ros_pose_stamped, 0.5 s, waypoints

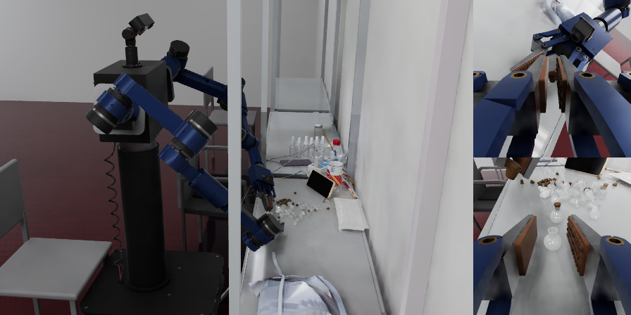R 477 -180 32, 17 94 -30, 98 -18 1, 28. L 456 -155 87, 25 -89 -39, -78 -42 46, 7. Camera 513 -1776 858, -10 93 -34, 99 10 0
right_pose: {position: {x: 0.4770, y: -0.1801, z: 0.0316}, orientation: {x: -0.616, y: -0.518, z: -0.457, w: 0.377}}
right_gripper: {position: 0.0282}
left_pose: {position: {x: 0.4564, y: -0.1554, z: 0.0866}, orientation: {x: 0.772, y: -0.315, z: 0.339, w: 0.436}}
left_gripper: {position: 0.0075}

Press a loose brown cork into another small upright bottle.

right_pose: {position: {x: 0.4756, y: -0.1828, z: 0.0143}, orientation: {x: -0.597, y: -0.501, z: -0.482, w: 0.401}}
right_gripper: {position: 0.0294}
left_pose: {position: {x: 0.4699, y: -0.1584, z: 0.0621}, orientation: {x: 0.709, y: -0.400, z: 0.500, w: 0.295}}
left_gripper: {position: 0.0026}
